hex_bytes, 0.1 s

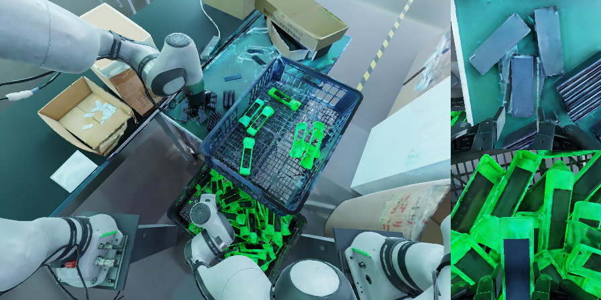R -106 973 24, 0 100 0, 73 0 69, 40. L -138 679 452, 0 100 0, 68 0 74, 43. Camera 731, -4 93 37, 100 4 0

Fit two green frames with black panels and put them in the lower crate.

812803823803801807FFB800800800800800800834
